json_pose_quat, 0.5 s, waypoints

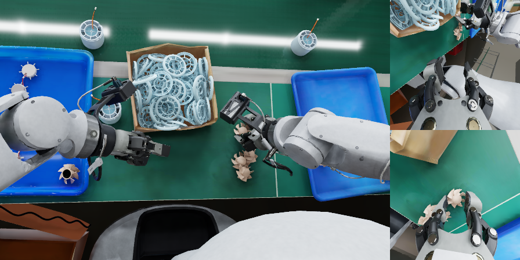R 315 -108 15, 23 26 -94, 76 -65 0, 39. L 248 123 156, -8 -80 -59, -4 -59 81, 45. Camera 152 181 863, 19 -19 -96, -3 -98 19
{"right": {"position": [0.315, -0.108, 0.015], "rotation": [0.072, -0.893, -0.415, -0.160], "gripper": 0.039}, "left": {"position": [0.248, 0.123, 0.156], "rotation": [0.452, 0.891, -0.038, -0.026], "gripper": 0.045}}

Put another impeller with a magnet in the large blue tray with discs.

{"right": {"gripper": 0.000}, "left": {"position": [0.251, 0.101, 0.174], "rotation": [0.471, 0.881, -0.039, -0.024], "gripper": 0.046}}
